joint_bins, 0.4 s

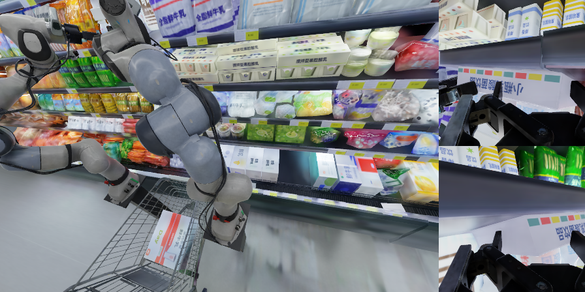R joints 15 -7 33 -92 2 152 12, 459 174 251, 62 67 -42, -67 73 17, 88. L joints -27 -48 18 -121 -18 133 24, 446 295 247, 72 -54 -44, 53 83 -16, 88. Camera -230 -561 442, 55 34 -76, 33 -93 -18

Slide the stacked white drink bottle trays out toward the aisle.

130 114 129 117 135 127 128 255 133 114 119 119 128 124 122 255
